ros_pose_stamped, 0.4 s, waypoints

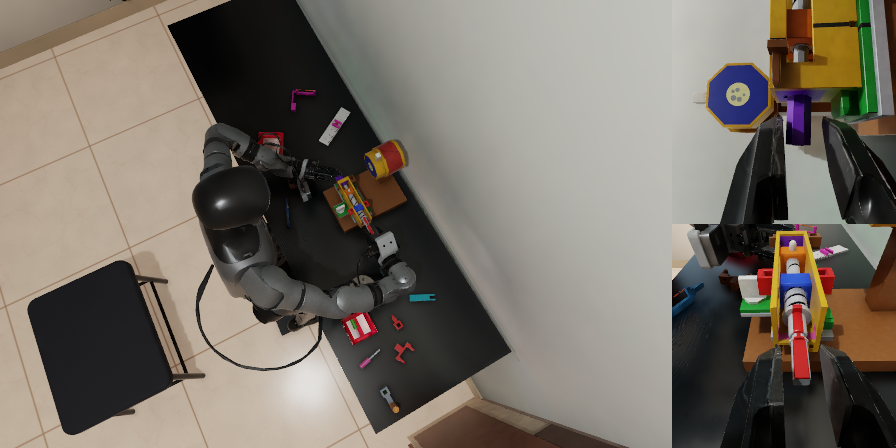R 311 -83 99, -3 95 -31, 100 3 0, 22. L 301 107 99, 79 -61 5, 6 0 -100, 23. Camera 87 -322 1257, 12 25 -96, 90 -44 0
right_pose: {position: {x: 0.3106, y: -0.0828, z: 0.0995}, orientation: {x: -0.563, y: -0.579, z: -0.409, w: 0.425}}
right_gripper: {position: 0.0220}
left_pose: {position: {x: 0.3009, y: 0.1070, z: 0.0991}, orientation: {x: -0.293, y: 0.625, z: -0.644, w: 0.330}}
left_gripper: {position: 0.0229}

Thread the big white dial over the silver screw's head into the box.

right_pose: {position: {x: 0.3095, y: -0.0773, z: 0.1173}, orientation: {x: -0.562, y: -0.579, z: -0.409, w: 0.425}}
right_gripper: {position: 0.0769}
left_pose: {position: {x: 0.2867, y: 0.1183, z: 0.0989}, orientation: {x: -0.297, y: 0.623, z: -0.645, w: 0.328}}
left_gripper: {position: 0.0601}
